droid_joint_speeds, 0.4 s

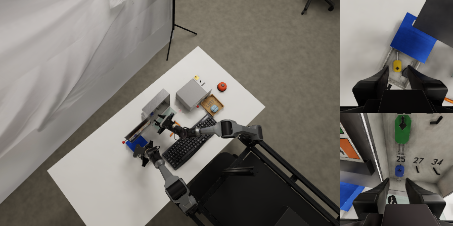R joints 38 138 -99 79 -34 -60, 506 81 117, 91 19 -37, 20 -98 0, 36. L joints -8 107 -67 17 40 -49, 398 292 73, 27 16 -95, 49 -87 0, 42. Camera 189 252 1434, 21 -19 -96, -68 -73 -1

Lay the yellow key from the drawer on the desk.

[0.01, -0.06, 0.09, -0.03, -0.02, 0.04, 0.64, 0.00, 0.00, 0.00, 0.00, 0.00, 0.00, 0.57]
